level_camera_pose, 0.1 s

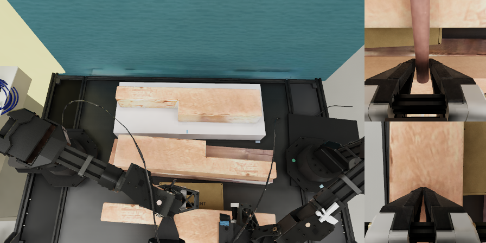R 116 756 -48, -50 87 3, 6 1 100, 0. L -36 732 49, -3 99 14, -100 -4 4, 18. Camera 915, 0 94 35, 100 0 0
R529689238450587503506501600000 L491683262497599514400496504018

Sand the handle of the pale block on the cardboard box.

R530693239453588504507499600000 L479681262500599516400499505000
